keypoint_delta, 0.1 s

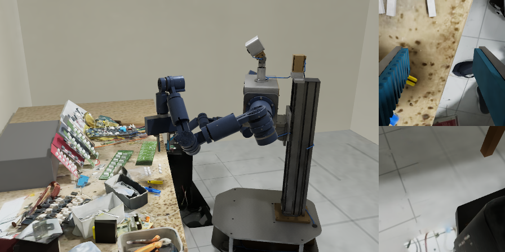R -142 1013 2435, -75 65 12, 15 -1 99, 92. L -120 714 1654, 0 100 1, 92 0 39, 40. Base. Head 0 34. Camera 851, 0 34 94, 100 0 0

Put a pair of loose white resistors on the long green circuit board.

R500500500501500505499500496 L500500500496500498504500502 B510503489
